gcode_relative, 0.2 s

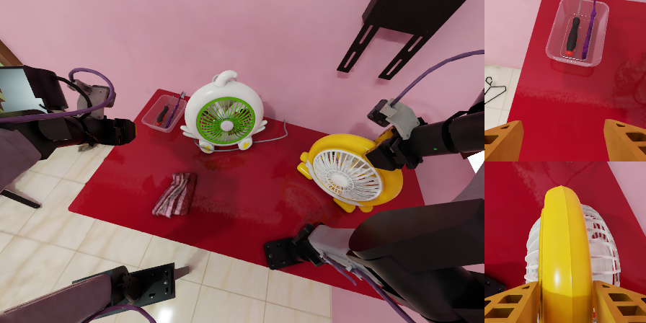R 173 -386 261, 41 10 -90, 53 -83 16, 38. L 392 226 171, 66 -18 -73, -27 -96 0, 59. Camera 25 -7 568, 46 -19 -87, -20 -97 10

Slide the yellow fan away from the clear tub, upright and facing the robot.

T1 G91 G1 X5.4 Y-7.5 Z-0.8 A0.5 B0.2 C0.1 S0.0
T2 G91 G1 X0.0 Y0.0 Z0.0 A0.0 B0.0 C0.0 S59.6
